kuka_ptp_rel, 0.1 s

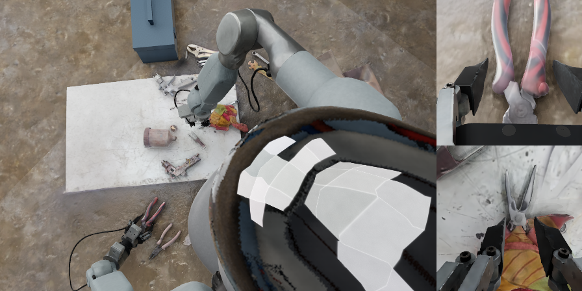R joints 12 75 -116 69 100 -26 6, 376 -159 37, 0 0 -100, 82 -57 0, 28. L joints 48 -49 10 -32 -4 -41 53, 273 347 9, 12 -65 -75, -98 -18 0, 64. Camera 126 29 1219, 11 -12 -99, -75 -66 0

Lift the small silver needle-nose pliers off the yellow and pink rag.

R: PTP_REL {A1 -0.37, A2 0.21, A3 -0.05, A4 -0.68, A5 -0.12, A6 0.14, A7 -0.27}
R: GRIP(26.7)
L: GRIP(64.7)
